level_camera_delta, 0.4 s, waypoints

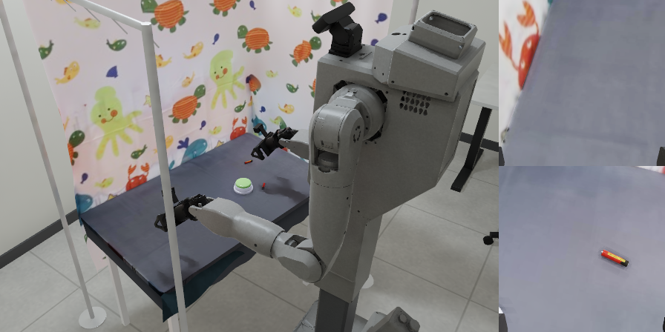R 44 1143 1809, -56 63 54, 58 -16 80, 90. L -311 1144 1319, -69 62 38, 58 15 80, 89. Base. Camera 1309, 0 56 83, 100 0 0

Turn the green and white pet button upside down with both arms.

R500500500500500500499 L500500500500500500499 B518510500
